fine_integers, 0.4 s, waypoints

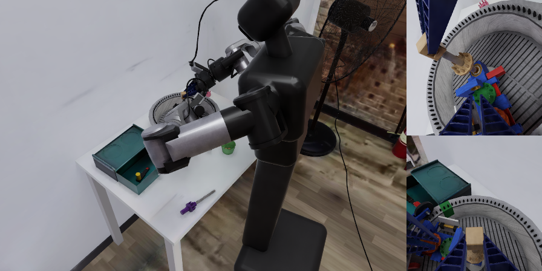R 421 -121 211, 68 54 -50, 63 -78 2, 22. L 384 -52 153, 41 -71 -58, -84 -4 -54, 13. Camera -151 858 1044, 31 -65 -70, -90 -44 1
42105,-12087,21144,-23292,-8341,-13568,2184,38442,-5206,15328,16875,-20665,13576,1266

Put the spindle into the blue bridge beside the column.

42125,-12118,20016,-23301,-8326,-13539,0,38426,-5202,15311,16882,-20668,13566,1179
